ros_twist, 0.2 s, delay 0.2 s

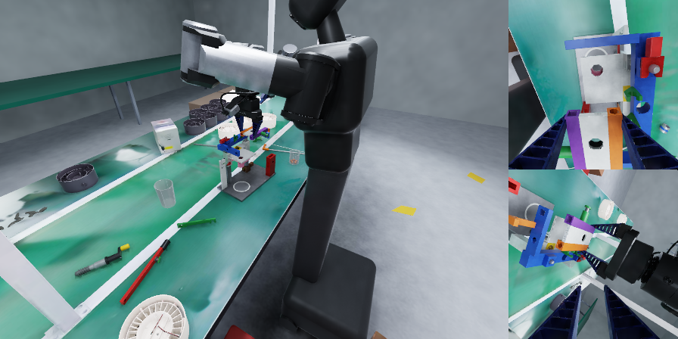R 287 -87 350, -5 89 -46, -37 41 83, 30. L 269 66 255, 0 10 -100, 98 -20 -2, 65. Camera -163 769 644, 41 -72 -56, -87 -50 0

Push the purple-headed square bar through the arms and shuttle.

right_twist: {linear: {x: 0.000, y: 0.000, z: 0.000}, angular: {x: 0.00, y: 0.00, z: 0.00}}
right_gripper: {position: 0.030}
left_twist: {linear: {x: 0.004, y: -0.001, z: -0.028}, angular: {x: 0.00, y: 0.00, z: 0.00}}
left_gripper: {position: 0.023}
